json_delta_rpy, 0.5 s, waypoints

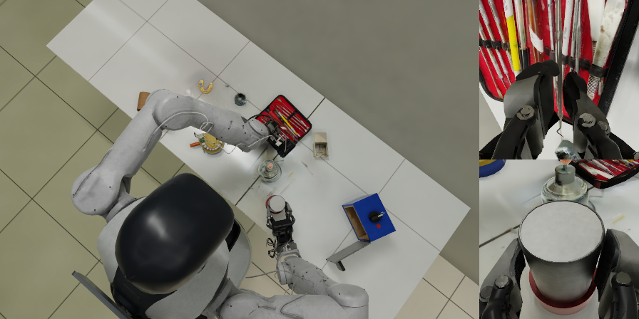R 318 -159 75, 63 76 -13, 77 -64 -2, 64. L 547 38 50, 51 -13 -85, -85 9 -52, 4. Camera 172 -92 1348, 15 12 -98, 64 -77 0

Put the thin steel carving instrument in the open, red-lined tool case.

{"right": {"position": {"x": -1.4, "y": -0.2, "z": -1.9}, "rotation": {"roll": -0.4, "pitch": 0.5, "yaw": 0.0}, "grip": 0.20}, "left": {"position": {"x": 7.8, "y": -1.6, "z": -24.5}, "rotation": {"roll": -0.1, "pitch": -1.9, "yaw": -1.5}, "grip": 0.00}}
